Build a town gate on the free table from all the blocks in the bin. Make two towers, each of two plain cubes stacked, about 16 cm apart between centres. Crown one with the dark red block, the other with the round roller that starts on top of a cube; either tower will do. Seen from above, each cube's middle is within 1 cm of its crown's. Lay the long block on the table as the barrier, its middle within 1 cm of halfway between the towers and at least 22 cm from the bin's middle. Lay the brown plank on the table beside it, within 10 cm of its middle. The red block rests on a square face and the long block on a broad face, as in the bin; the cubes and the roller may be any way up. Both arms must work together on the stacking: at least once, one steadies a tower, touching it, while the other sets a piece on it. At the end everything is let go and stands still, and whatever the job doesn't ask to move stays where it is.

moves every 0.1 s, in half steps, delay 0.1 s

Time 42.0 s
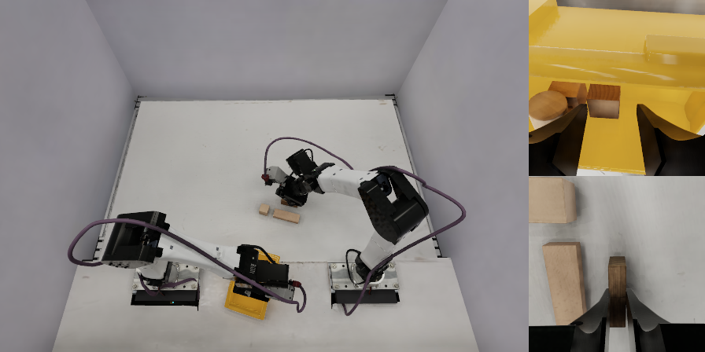C562 R520740352455588512528501596015 L483735287509599506473508404051

L498510500
L498508500
L498504500
hold
hold
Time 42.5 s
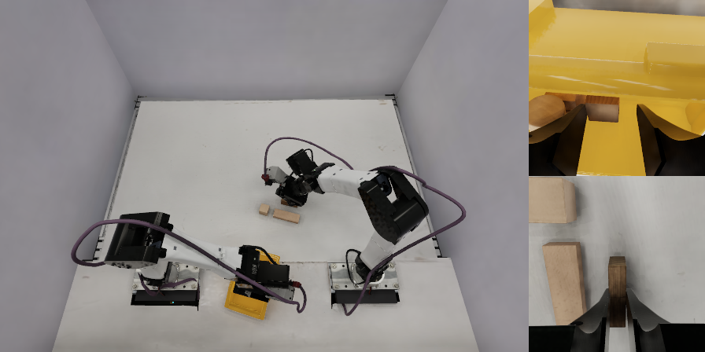C562 R520740352455588512528501596015 L483736288507600506473508404051

hold
L500500500500500500490
L500500500500500500490
L500500500500500500492
hold
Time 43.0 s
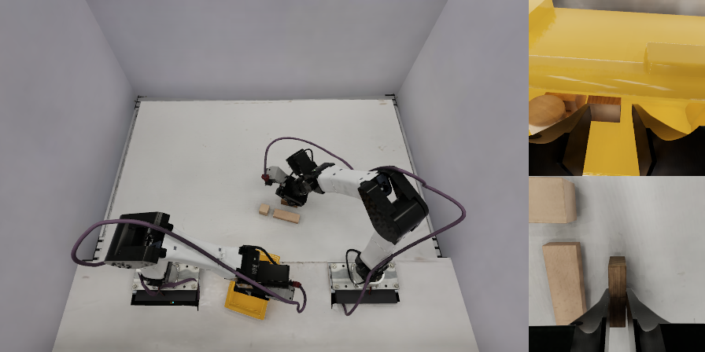C562 R520740352455588512528501596015 L483736288507600506473508404041

L500504500
L500508500
L500510500
L500510500
L500508500
L502504500
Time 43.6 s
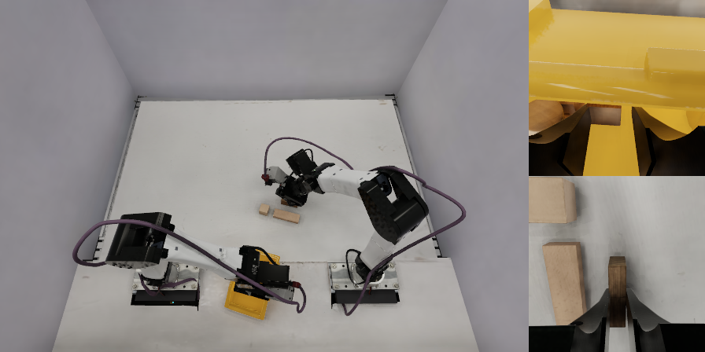C562 R520740352455588512528501596015 L483737288507600506473508404041

R502500500498500498516 L500502500500500500477
R502500500498500498516 L500502500500500500477
R502500500498500500514 L500502500500500500483
R495496507 L500502500500500500488
R492494511 L500502500500500500488
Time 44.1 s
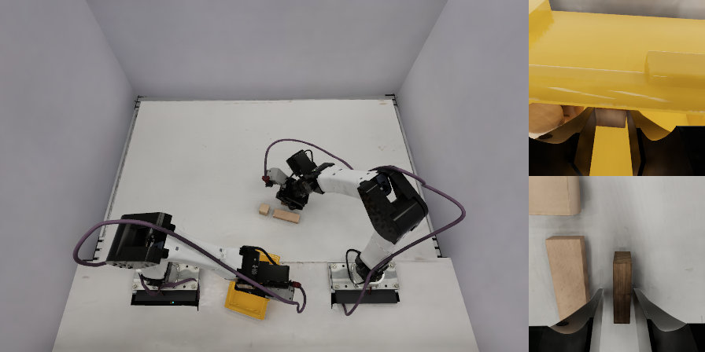C562 R521741350456589510528504596030 L483737287507600506473508404031

R492494511 L500502500500500500488
R492494511
R494480511 L500482498
R495468509 L501462496500502502490
R497446507504498501500 L503428495
R499426504 L507394495
R498414500509492503500 L504376499
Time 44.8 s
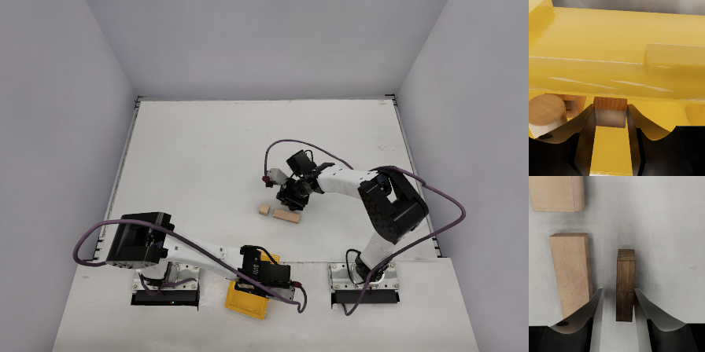C562 R521740349457590508528505596030 L483734287506600506473507404031

R501416492509488503500 L492372503
R506434483506486501500 L481390505
R513450468506480499508 L458404516502500502490
R518458457508474497508 L440414529504500499490
R515464463508478499506 L444430531
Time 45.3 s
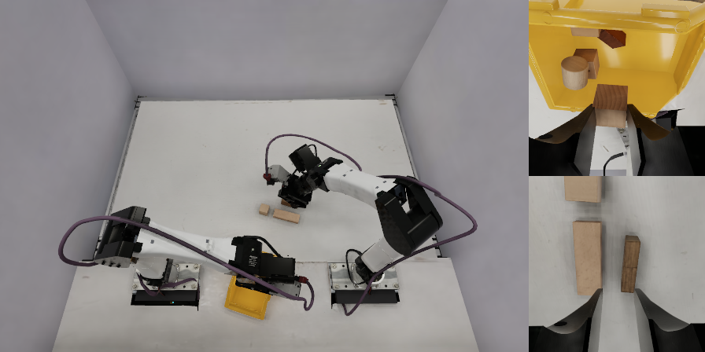C562 R522729347456589508522502597034 L485717288509599506474508404031

R521474450508474497500 L439442539505502493490
R529488439505472495500 L432462547507506491490
R536492428505466491500 L419480557509508491490
R535490426507464491500 L414484561510508488490
R530486427509462493500 L422488560510510486490
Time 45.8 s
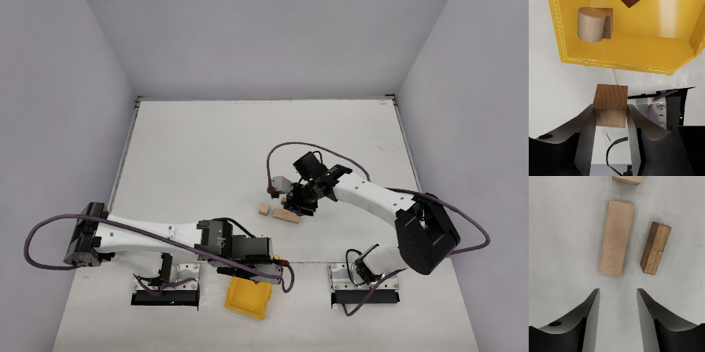C562 R525725338456589505507497600037 L473710295516599507478510403031

R527488425509460493500 L426494562510510486490
R523490424509460491500 L435498564510510488490
R517490427509460491500 L441498565510512488490
R513492427510462488500 L457498561508514489490
R512494429510464486500 L466500560506518489490
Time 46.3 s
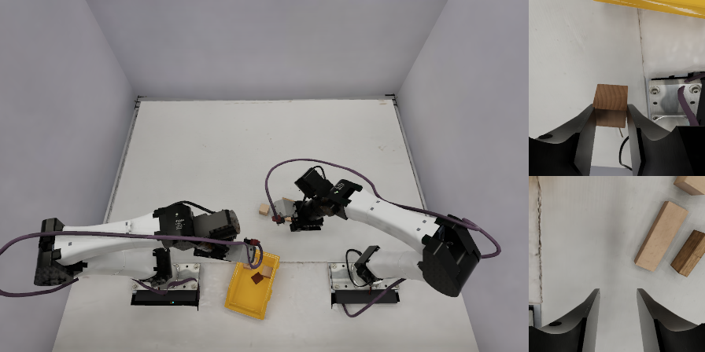C562 R526722324456590499482492598037 L459710308524596512482517403031

R507494436510466486500 L479502560507518491490
R502494443510468486500 L489502562507520491490
R497496450512470486500 L504504570505520491490
R491492453512472488500 L515504577505520491490
R482488458515472490500 L534506582505520491490
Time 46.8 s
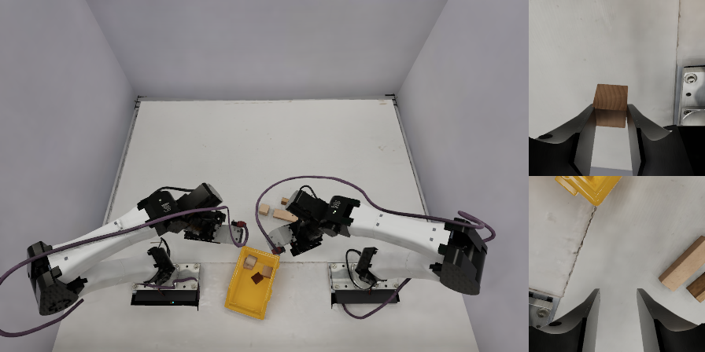C562 R524721311461592492456489589037 L452712320526595514483519403031

R472482464515474492500 L549506584503520493490
R459478470515474494500 L571496582505520495490
R450474475516474496500 L585486582509518495490
R442474480516472496500 L596482573510514497490
R439476483516470496500 L596482562508510499490
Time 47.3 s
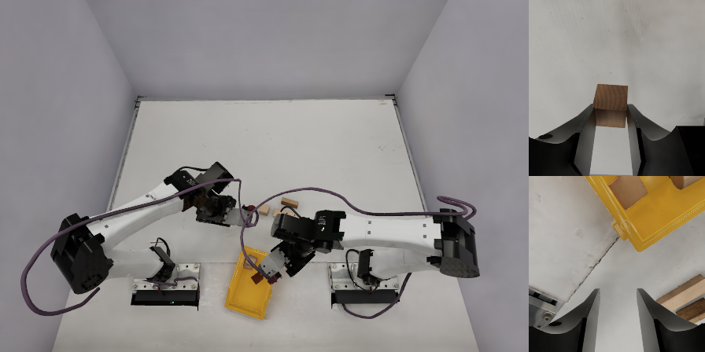C562 R517721301468594489436488576037 L459717333522597508478513403031

R436476491516470496500 L598484548505508505490
R435478496516468498500 L595486540503506510490
R434478502516468498500 L594486533502502512490
R432478504516466498500 L589486525500500514490
R430482506516464498500 L579490516498498516490
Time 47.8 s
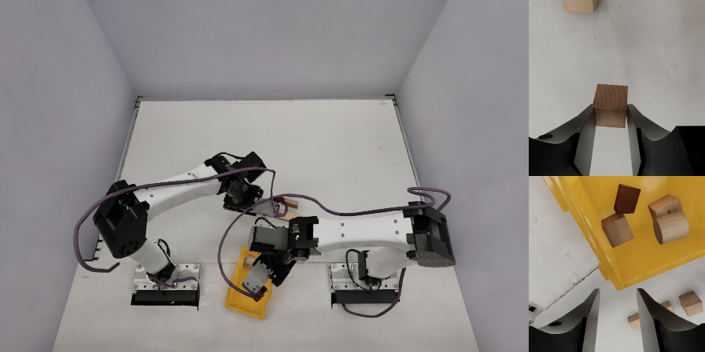C562 R505719297474596487423487562037 L478718342518598506471511405031

R432486506516464498500 L572492511498498516490
R455488507514474498500 L543490504498496514490
R463492508512478498500 L533492501498498512490
R469494509512480498500 L526494500498498512490
R465496509510482501500 L533494501498498512490
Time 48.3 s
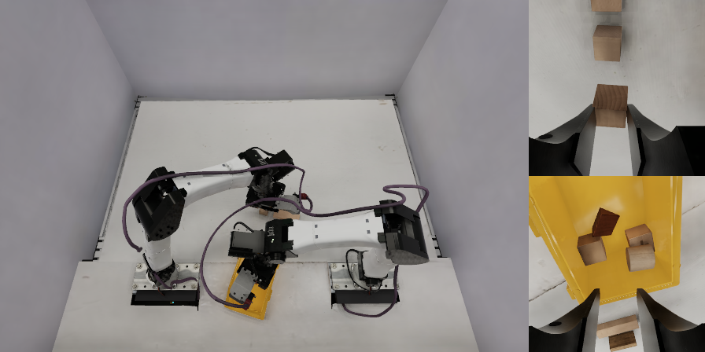C562 R494719296477596487413486547037 L491720345511599504472507404031

R471496506510484501500 L528496500499500510490
R479498507508488501500 L518498497499500508490
R479496507509490503500 L508498497501500506490
R479496509509492503500 L508496499
R479498509509494505500 L510498499
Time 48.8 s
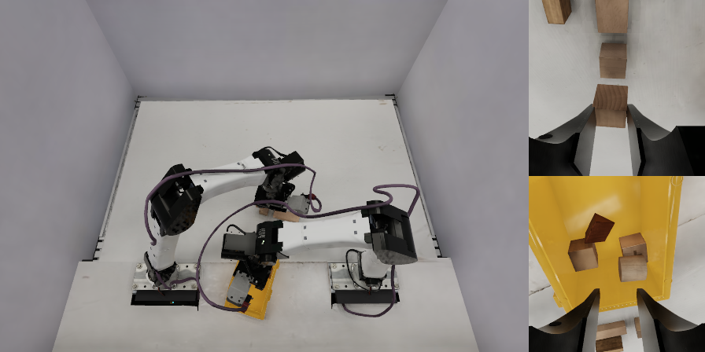C562 R491722296480597487410487541037 L496724346507600502472504404031

R479496507507494505500 L512498500
R477496507507494505500 L512498502
R479498507507494505500 L517498504504502501490
R483496507507496505500 L517494504
R483492507507498505500 L517488504
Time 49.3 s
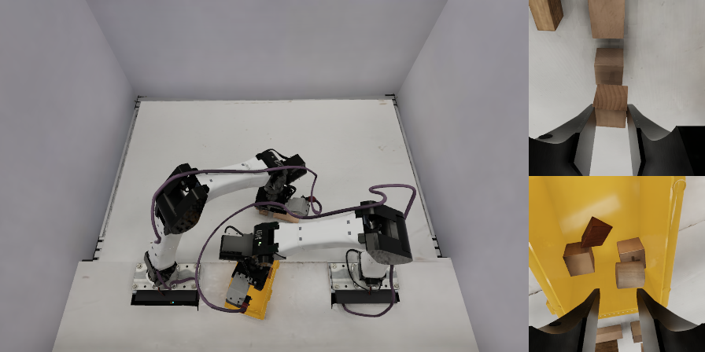C562 R490724296481597487409487539037 L496727345504600501472502404031

R487488508507498505500 L515484504506502497490
R489490508507498503500 L513480506506502497490
R489490508507498503500 L513480506506502497490
R489490508507498503500 L511480506506502497490
R491490507507498503500 L509484503
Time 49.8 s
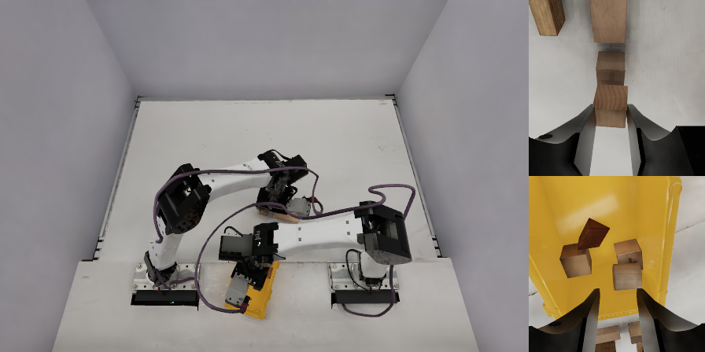C562 R489724296480597487408486538037 L497727345504600502472503404031

R491490505 L502490500
R494494503 L500492498
R498496502 L498494498
L498494498
L496496499
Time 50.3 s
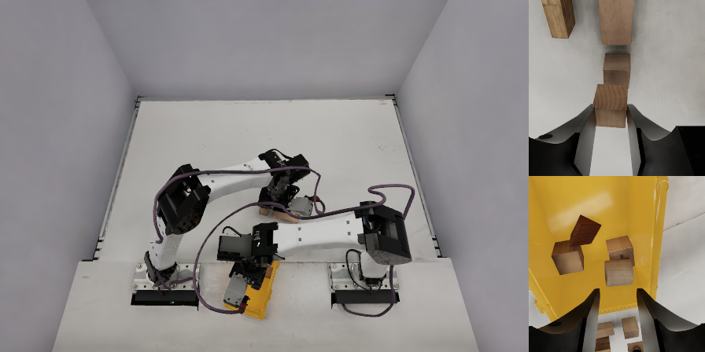C562 R488723297479597490408484537037 L499726346505600504471505404031

L498496498
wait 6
R503504508500502502500 L502502498504502499490
R502506516501504504500 L503506493508502497490
R502506516501504504500 L503506493508502497490
R502508512 L499512494
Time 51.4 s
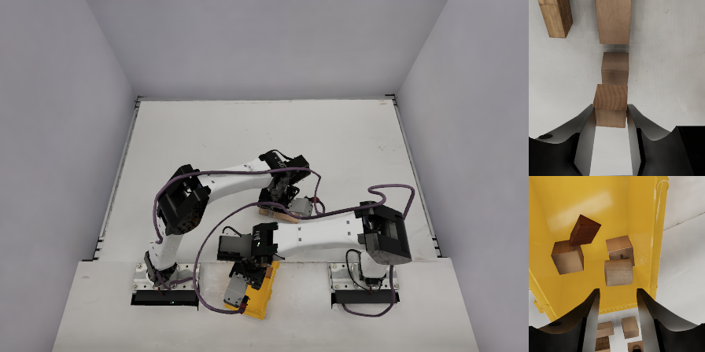C562 R487723298478597490408483537037 L498726345504600504470505405031

R503512510 L502516502
R505512505 L501518506
R505516505 L501520504
R505518505 L501522504
R505518505 L501524504
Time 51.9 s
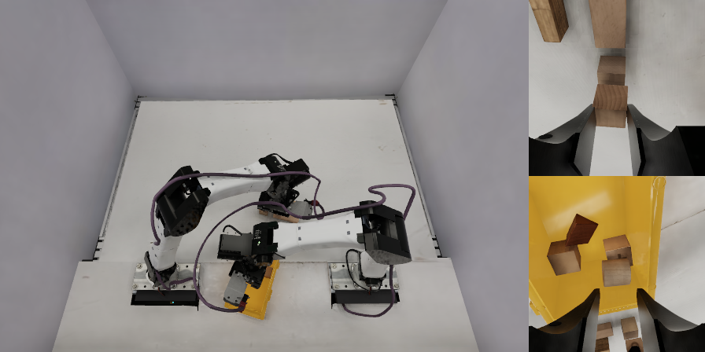C562 R487723298477597490409483537037 L499727344505600506470507405031

R505514505 L498526502
R505512505 L498522502
R505510505 L498520502
R505512505 L498516502
R507512505 L498516502
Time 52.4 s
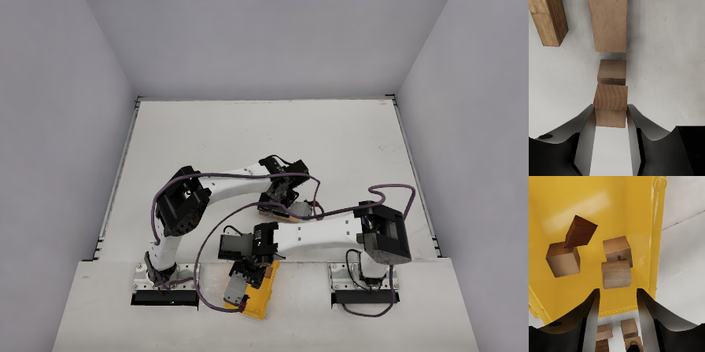C562 R487724298477597490409482537037 L499728344505600506470508405031

R505508505 L498516502
R503504504 L496516501
L496514501
L498510500
L500504502
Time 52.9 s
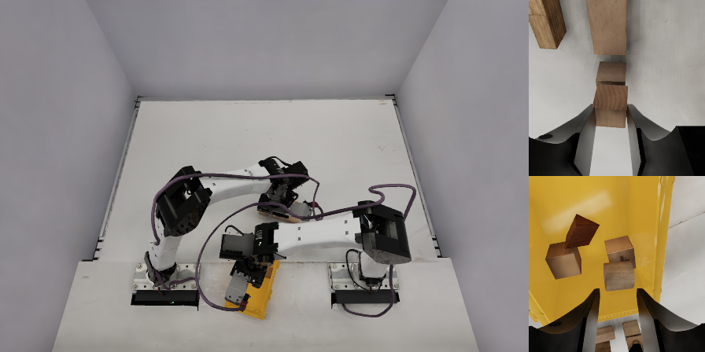C562 R488726299477597490409482538037 L498730344505600506470508405031

hold
hold
hold
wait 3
R500498500500500502509
R500498500500500500510
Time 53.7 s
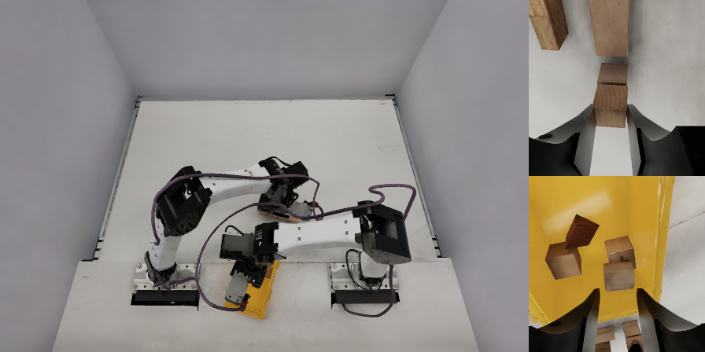C562 R488726299477597490409482538038 L499730345506600507470508405031

R500498500500500502507
hold
R498504500
R498510500
R498512500
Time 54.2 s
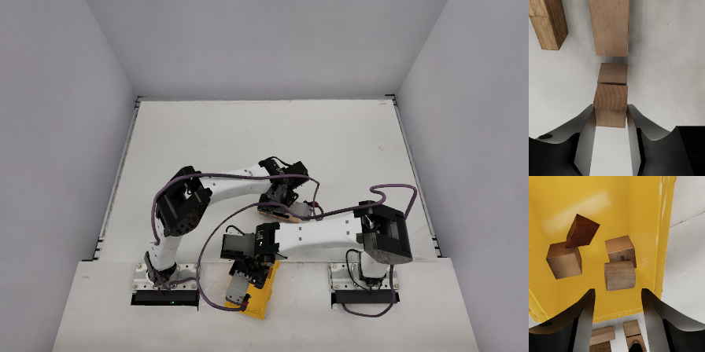C562 R488726299477597490409482538046 L499730345506600507470508405031

R498514500
R496516501
R498520500
R500522500
R498518500
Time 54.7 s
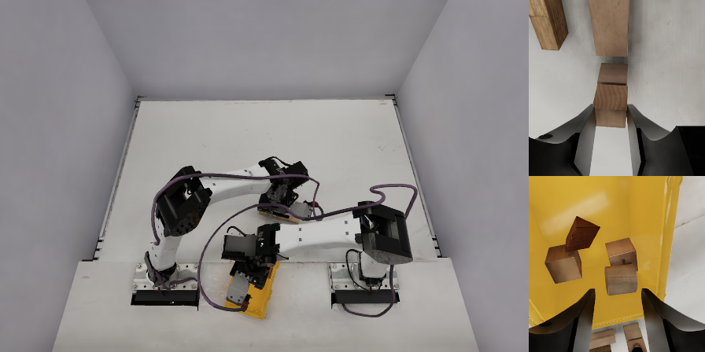C562 R488727299476597490409481538046 L499730345506600507470508405031

R498514500
R498512500
R498512500
R500512500
R500512500
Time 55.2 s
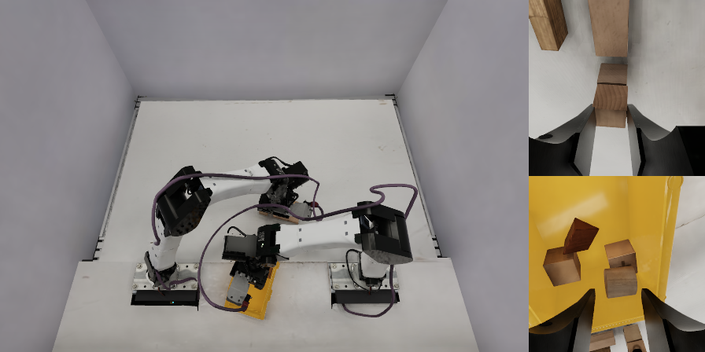C562 R488728299475596490410480538046 L499730345506600507470508405031

R502512500
R502512500
R502510500
R502508500
hold
hold
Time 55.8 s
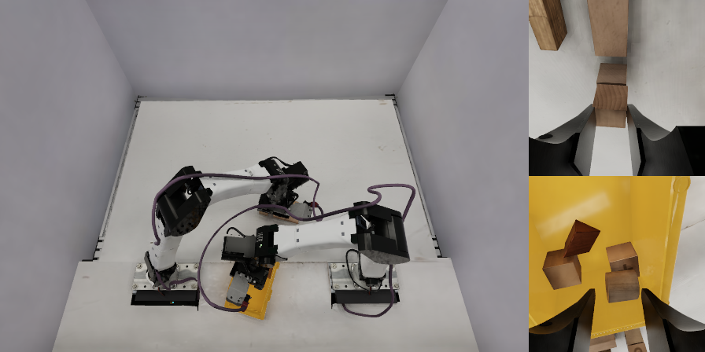C562 R488729299476597490409481538046 L499730345506600507470508405031

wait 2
R500504500
R500510502
R500512500
R500514500
R498508500
R498504500
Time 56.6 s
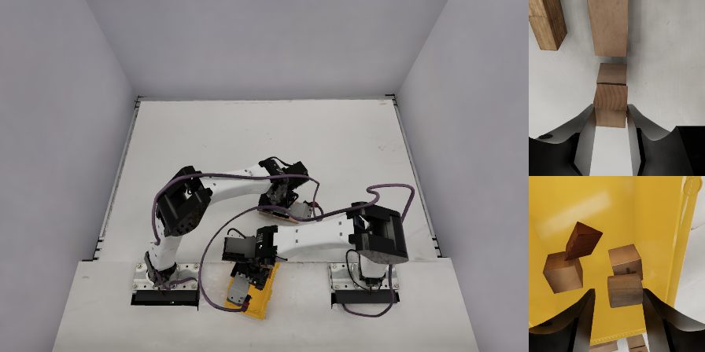C562 R488731299477597490409482538046 L499730345506600507470508405031

R496500501500500500469 L500500500500500500517
R498500500500500500469 L500500500500500500517
R500500500500500500478 L500500500500500500515
R498500500500500500487
R500500500500500500487
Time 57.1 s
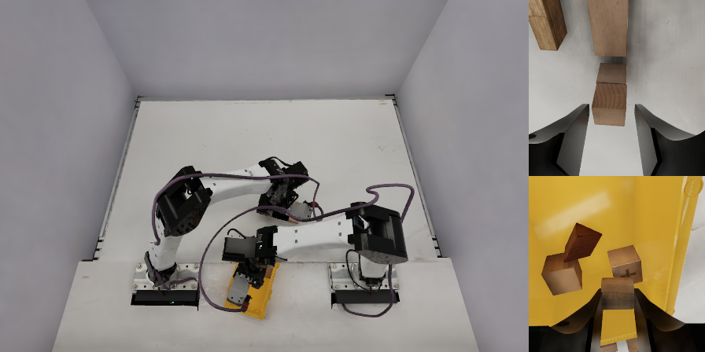C562 R488732299476597490409482538029 L499730345506600507470508405047

R498500500500500500487
hold
R499480496 L500484500
R501462490500500498490 L498470498498500502500
R501426490 L490448501500500500500
R497392490 L484430504
R509376495499504504490 L470434500503500493500
R532376497499510506490 L462430500504500487500
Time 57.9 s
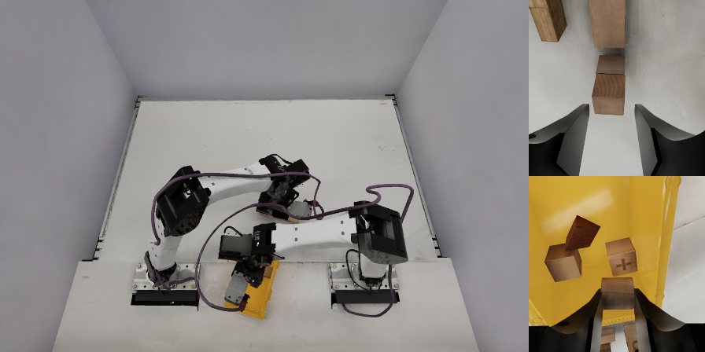C562 R487725299478597490409483538029 L498727344503600506470506405047

R542404498499510504490 L468438503506500485500
R561428501499516506490 L458454500506502485493
R569448504499522510490 L451472495506504485493
R586466505498528512490 L438484491506504485495
R598476506498530512490 L439478497509504480500
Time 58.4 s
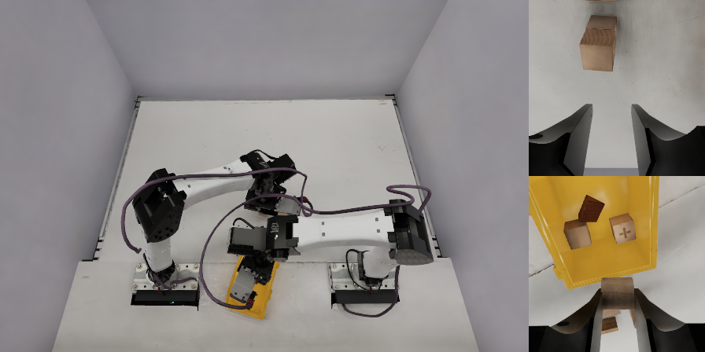C562 R495712299473596492412479542029 L487720343506600507473509404040

R594484508498532514490 L448474504512504474500
R590490509498532514490 L450476505514506472500
R588494509496534515490 L450480501512506474500
R587496511496534517490 L449482499512508474500
R587496513496536515490 L452482493513508476500
